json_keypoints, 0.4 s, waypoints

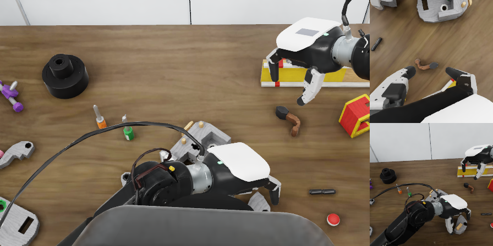R 526 -151 118, -17 22 -96, 78 63 0, 54, tips -5 103 186, -5 176 181, -14 122 115, -33 124 111, -52 127 109. L 312 -77 38, -40 -28 -88, 58 -82 0, 86, tips 9 87 185, 8 190 179, 17 123 114, 36 124 110, 55 127 108. Camera -5 -6 864, 52 5 -85, 0 -100 -6
{"right": {"points": [546.1, -177.0, 233.9, 497.0, -174.3, 118.3, 554.8, -127.9, 118.6], "thumb": [-5.5, 102.8, 186.5], "index": [-4.7, 175.8, 180.9], "middle": [-14.1, 122.2, 114.7], "ring": [-33.3, 124.1, 111.3], "little": [-52.2, 127.4, 108.8]}, "left": {"points": [359.1, -44.1, 142.7, 342.1, -120.4, 37.5, 281.2, -34.1, 37.7], "thumb": [8.9, 86.7, 184.9], "index": [7.6, 190.4, 179.0], "middle": [17.2, 123.4, 114.3], "ring": [35.6, 123.9, 110.3], "little": [54.9, 127.1, 107.5]}}

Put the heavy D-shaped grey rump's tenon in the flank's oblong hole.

{"right": {"points": [546.0, -177.0, 233.7, 494.0, -176.7, 118.1, 557.7, -125.6, 118.4], "index": [-4.7, 175.0, 180.8]}, "left": {"points": [358.3, -44.5, 139.9, 337.3, -117.3, 35.5, 282.7, -40.1, 35.5], "thumb": [9.1, 90.5, 185.0], "index": [7.7, 187.0, 179.2]}}
